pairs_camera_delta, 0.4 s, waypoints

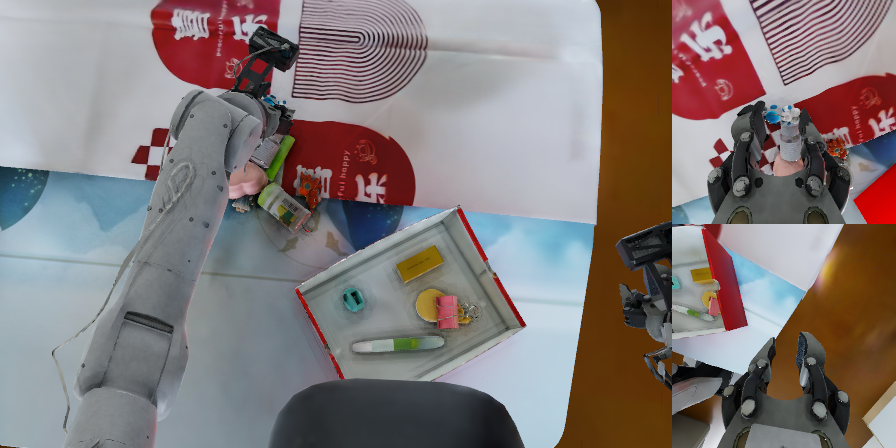R 398 83 1099, -18 -30 94, 93 -35 7, 30. L -95 -181 1289, 23 -26 94, 88 47 -9, 42. Camera 1287, 0 -19 -98

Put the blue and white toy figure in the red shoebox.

R: position x=+0 y=+0 z=+0 rotation rx=+0.0 ry=+0.0 rz=-0.1 grip=+1 | L: position x=+1 y=-7 z=-22 rotation rx=+0.6 ry=+0.4 rz=-0.3 grip=-42
